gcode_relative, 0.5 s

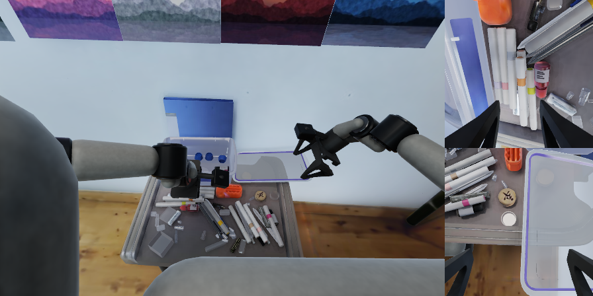R 486 -173 143, 0 55 -83, 100 0 0, 89. L 424 147 95, 25 -3 -97, -97 4 -26, 39. Base. Camera 63 60 629, 71 0 -71, 1 -100 1

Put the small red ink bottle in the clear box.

T2 G91 G1 X-16.0 Y1.3 Z-30.6 A0.5 B-5.2 C-0.9 S39.6
